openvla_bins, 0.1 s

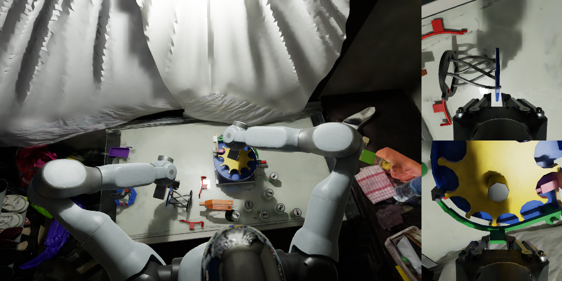R 156 -10 1207, 20 -1 98, -93 -33 19, 30. L -184 225 1180, -2 38 92, -98 -21 7, 19. Camera 1230, 0 -46 -89

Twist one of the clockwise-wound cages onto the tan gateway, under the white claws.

128 128 128 128 128 128 0 128 129 130 128 128 128 50
